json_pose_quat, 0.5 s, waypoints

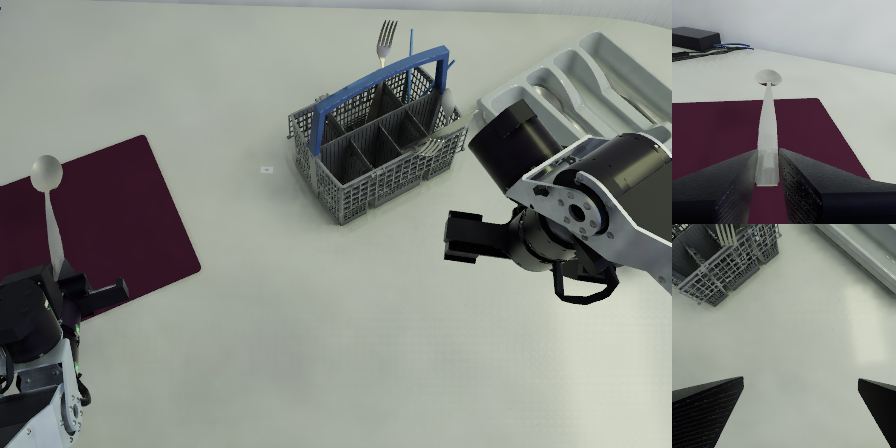R 279 -149 243, 25 -5 -97, -16 -99 1, 87. L 315 386 121, 83 29 -47, 34 -94 1, 15. Camera 13 50 833, 46 -2 -89, -1 -100 2
{"right": {"position": [0.279, -0.149, 0.243], "rotation": [0.015, 0.989, -0.080, 0.127], "gripper": 0.087}, "left": {"position": [0.315, 0.386, 0.121], "rotation": [0.084, -0.845, -0.150, -0.507], "gripper": 0.015}}

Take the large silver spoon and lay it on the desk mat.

{"right": {"gripper": 0.088}, "left": {"position": [0.331, 0.414, 0.060], "rotation": [0.085, -0.855, -0.154, -0.488], "gripper": 0.000}}
